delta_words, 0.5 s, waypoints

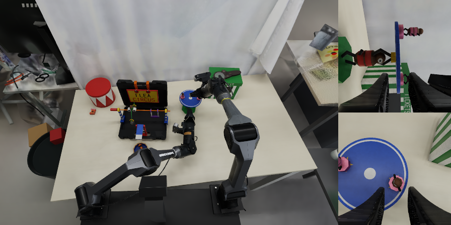R 179 766 616, -10 87 48, 97 -2 25, 26. L 114 838 542, 9 0 100, 0 -100 0, 24. Camera 950, 0 84 54, 100 0 0

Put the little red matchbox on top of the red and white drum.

R right 16 up 26 near 23 tipaway 0 open 1 L left 19 up 49 near 35 tipnear 2 cw 5 tipleft 1 open 14
